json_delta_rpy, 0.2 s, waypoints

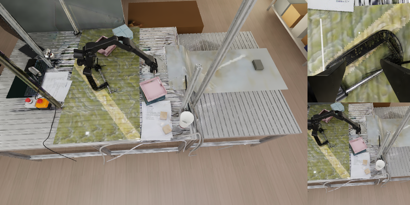R 521 76 110, 37 -1 -93, -1 -100 0, 67. Camera 2 865 1084, 0 -45 -89, -100 0 0

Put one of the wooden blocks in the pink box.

{"arm": {"position": {"x": -40.0, "y": 114.4, "z": -1.0}, "rotation": {"roll": 0.3, "pitch": 1.5, "yaw": 12.5}}}
